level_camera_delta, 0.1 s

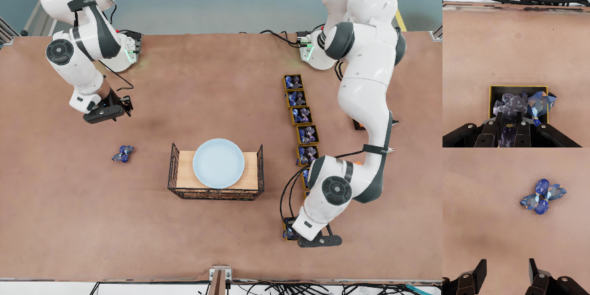R -414 782 429, 0 100 0, -95 0 -32, 57. L 280 884 5, 2 97 -25, -100 1 -5, 20. Camera 934, -2 94 35, 100 2 0

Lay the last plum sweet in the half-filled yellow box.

R500500500500500500499 L502518494501500501480
